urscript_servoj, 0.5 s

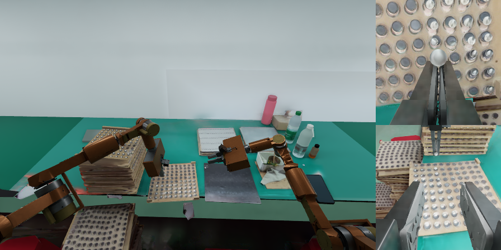R joints 152 -85 -76 -51 66 89 -78, 735 -97 198, 6 90 -42, 100 -7 0, 21. L joints 10 89 -44 -46 -59 86 46, 742 125 97, -1 -19 -98, -100 6 0, 0. Base. Camera 158 0 742, 84 0 -54, 1 -100 0
servoj([2.6601, -1.4790, -1.3180, -0.8840, 1.1576, 1.5595, -1.3592]) # right
rq_move(192) # right
servoj([0.1823, 1.5518, -0.7624, -0.8024, -1.0219, 1.5081, 0.8104]) # left
rq_move(255) # left
set_base([0.000, 0.000, 0.0000])

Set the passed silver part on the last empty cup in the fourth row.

servoj([2.6471, -1.4580, -1.3081, -0.8981, 1.1706, 1.5824, -1.3588]) # right
rq_move(194) # right
servoj([0.1975, 1.5398, -0.7281, -0.8015, -0.9925, 1.5270, 0.8104]) # left
set_base([0.000, 0.000, 0.0002])
